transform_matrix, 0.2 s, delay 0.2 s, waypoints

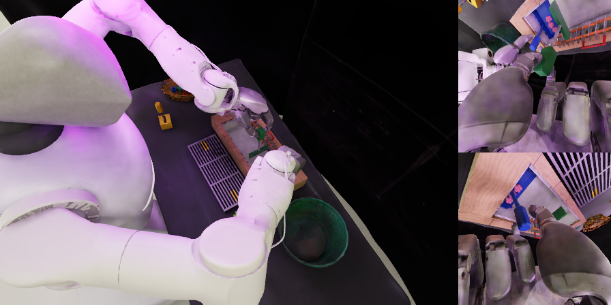R 545 -121 111, 1 18 -98, -100 -2 -1, 34, tips -50 -74 199, -46 -116 198, -26 -77 97, -6 -79 92, 12 -86 83. L 527 -29 202, 6 -40 -91, 99 14 1, 17, tips -44 83 193, -43 113 194, -27 81 94, -5 83 90, 13 89 80. Camera 208 -429 891, 24 47 -85, 89 -46 0
right matrix: 0.019 -1.000 0.007 0.545 -0.984 -0.017 0.177 -0.121 -0.176 -0.010 -0.984 0.111; gripper: 0.034; thumb: -0.050 -0.074 0.199; index: -0.046 -0.116 0.198; middle: -0.026 -0.077 0.097; ring: -0.006 -0.079 0.092; little: 0.012 -0.086 0.083
left matrix: -0.126 0.990 0.063 0.527 0.906 0.141 -0.400 -0.029 -0.405 0.007 -0.914 0.202; gripper: 0.017; thumb: -0.044 0.083 0.193; index: -0.043 0.113 0.194; middle: -0.027 0.081 0.094; ring: -0.005 0.083 0.090; little: 0.013 0.089 0.080

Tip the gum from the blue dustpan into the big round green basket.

right matrix: 0.021 -1.000 0.012 0.545 -0.985 -0.018 0.173 -0.121 -0.173 -0.015 -0.985 0.111; gripper: 0.000; thumb: -0.046 -0.081 0.197; index: -0.043 -0.108 0.195
left matrix: -0.126 0.990 0.065 0.534 0.905 0.141 -0.402 -0.027 -0.407 0.008 -0.913 0.227; gripper: 0.000; index: -0.043 0.112 0.194
